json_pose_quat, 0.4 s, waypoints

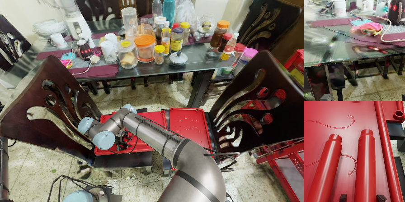R 314 162 128, 5 -50 -87, -100 -10 0, 40. L 374 703 436, 85 1 -52, 0 -100 -2, 87. Camera 61 -20 909, 60 6 -80, 6 -100 -3
{"right": {"position": [0.314, 0.162, 0.128], "rotation": [0.174, 0.716, -0.648, 0.192], "gripper": 0.040}, "left": {"position": [0.374, 0.703, 0.436], "rotation": [0.007, -0.871, 0.007, -0.490], "gripper": 0.087}}

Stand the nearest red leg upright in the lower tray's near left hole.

{"right": {"position": [0.312, 0.162, 0.133], "gripper": 0.000}}
